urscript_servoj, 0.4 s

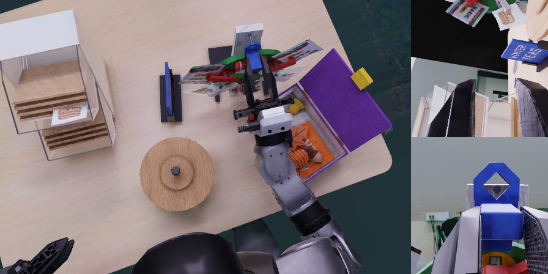R joints 0 -21 8 -22 12 -14 -23, 316 -192 234, 91 -12 39, -13 -99 1, 18. L joints 25 80 6 8 70 -69 69, 152 192 167, 42 -91 -1, -17 -7 -98, 19. Camera 93 -26 968, 19 -7 -98, -34 -94 0
servoj([-0.0015, -0.3615, 0.1417, -0.3824, 0.2057, -0.2462, -0.4015]) # right
rq_move(200) # right
servoj([0.4439, 1.4031, 0.1097, 0.1375, 1.2159, -1.2084, 1.2054]) # left
rq_move(195) # left

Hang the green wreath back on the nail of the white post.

servoj([-0.0470, -0.3577, 0.1359, -0.3125, 0.2203, -0.2663, -0.3863]) # right
rq_move(244) # right
rq_move(193) # left
